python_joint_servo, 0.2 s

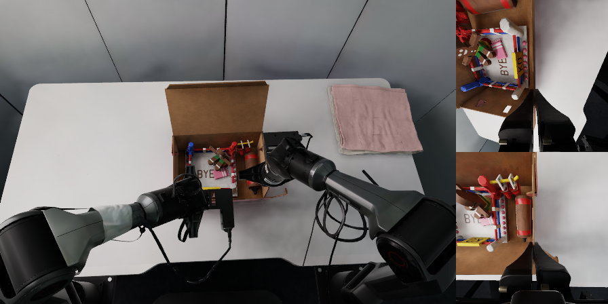R joints 36 98 -56 -7 46 39, 268 -135 98, 14 1 -99, 4 -100 0, 2. L joints -57 101 -56 18 45 18, 213 57 89, 22 2 -98, -97 -4 -22, 2. Camera 6 3 859, 41 -5 -91, -4 -100 3
right.servo_j([0.635, 1.719, -0.970, -0.130, 0.804, 0.678])
right.gripper.move(0.002)
left.servo_j([-1.000, 1.769, -0.984, 0.307, 0.778, 0.318])
left.gripper.move(0.002)

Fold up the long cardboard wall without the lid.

right.gripper.move(0.000)
left.servo_j([-0.917, 1.815, -1.063, 0.155, 0.826, 0.509])
left.gripper.move(0.000)
